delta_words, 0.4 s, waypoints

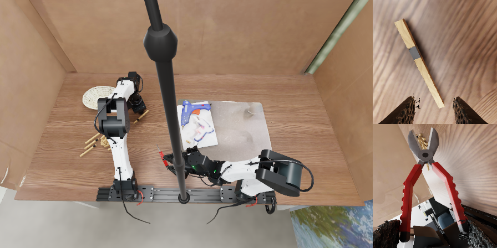R -93 864 291, -88 38 29, 23 87 -44, 57. L -267 936 615, 0 100 7, -47 -7 88, 35. Camera 991, -1 87 49, 100 1 0

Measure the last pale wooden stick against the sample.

R right 0 close 2 L right 4 down 27 near 1 tipnear 3 open 1
